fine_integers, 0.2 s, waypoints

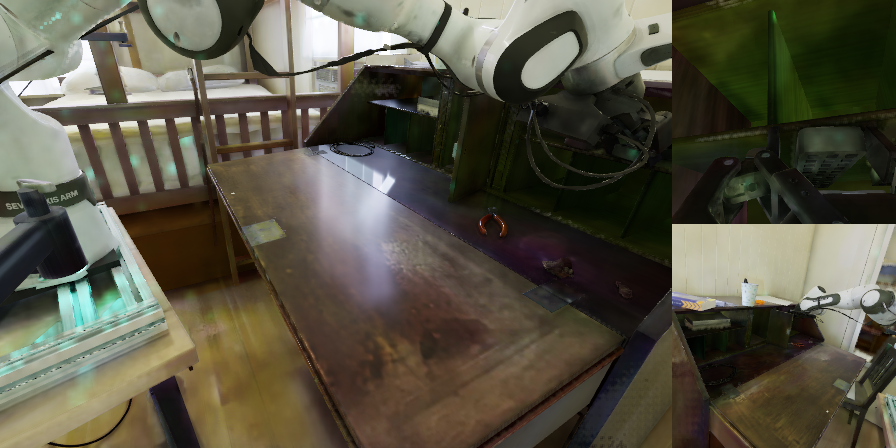R 750 -583 137, 60 -33 -73, 49 87 1, 64. Camera 38 -672 288, 57 67 -47, 76 -65 0
75004,-58326,13690,6046,23173,-2305,6390

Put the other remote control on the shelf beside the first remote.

75111,-58218,14091,6018,23134,-2263,6370
